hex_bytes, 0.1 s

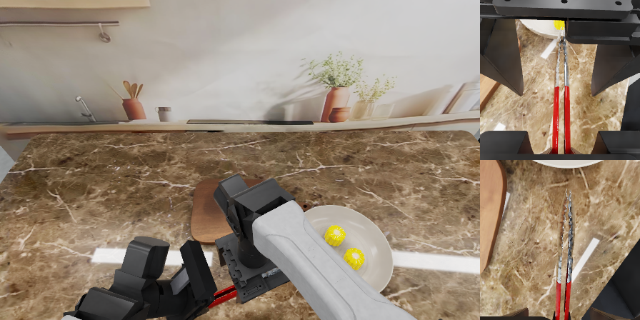R -15 577 209, -1 100 3, 42 3 -91, 74. L -76 627 179, 66 69 29, 41 -2 -91, 19. Camera 706, 0 73 68, 100 0 0

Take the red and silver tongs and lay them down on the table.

7D280185B7E48047FC000800800800800800800FFF
